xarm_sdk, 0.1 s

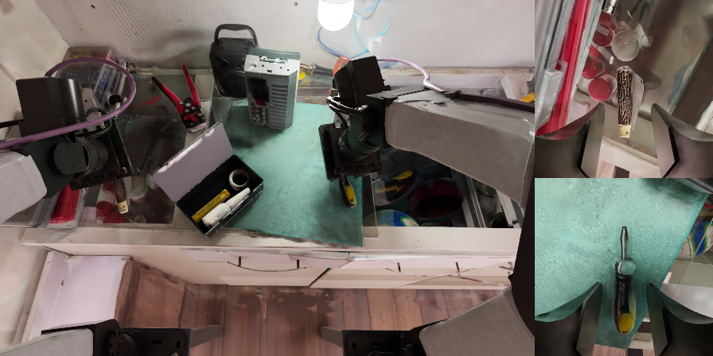R 324 -155 26, 30 3 -95, 14 -99 1, 46. L 310 302 66, 51 29 -81, 36 -93 -11, 48. Camera 59 -13 567, 43 2 -90, 1 -100 -2
right.set_servo_cartesian([324.0, -154.6, 26.0, 179.3, -17.3, 8.4])
right.set_gripper_position(448)
left.set_servo_cartesian([310.0, 302.4, 66.0, -172.4, -35.4, 16.6])
left.set_gripper_position(471)

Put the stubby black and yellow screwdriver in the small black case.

right.set_gripper_position(415)
left.set_servo_cartesian([310.7, 301.4, 67.0, -172.5, -35.3, 16.4])
left.set_gripper_position(474)
